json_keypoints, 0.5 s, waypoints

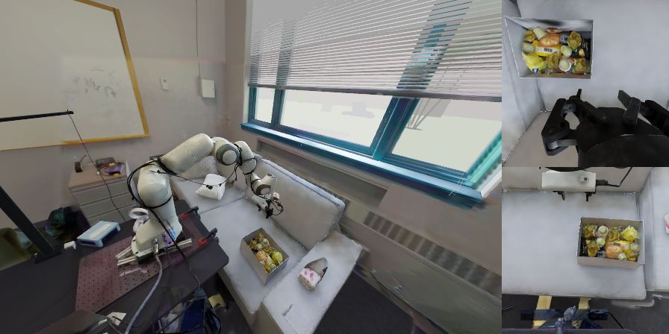R 613 -142 237, -10 1 -99, 9 100 1, 82. Camera -73 -677 1075, 62 64 -45, 74 -67 6
{"arm": {"points": [625.2, -143.6, 356.0, 608.9, -192.8, 236.3, 617.7, -91.0, 236.9]}}

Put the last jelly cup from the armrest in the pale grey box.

{"arm": {"points": [630.4, -143.3, 354.4, 612.8, -193.7, 235.4, 621.8, -91.9, 234.8]}}
